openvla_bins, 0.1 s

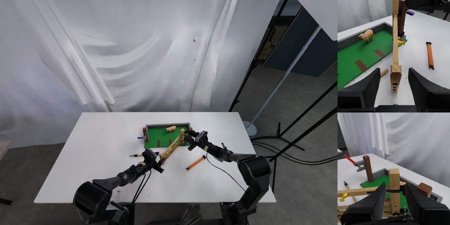R 124 142 909, -73 -41 56, 68 -56 48, 33. L -51 272 874, 60 -17 78, 74 50 -46, 50. Camera 967, -1 -66 -75

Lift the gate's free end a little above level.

128 128 128 128 128 128 85 128 128 128 127 129 128 24
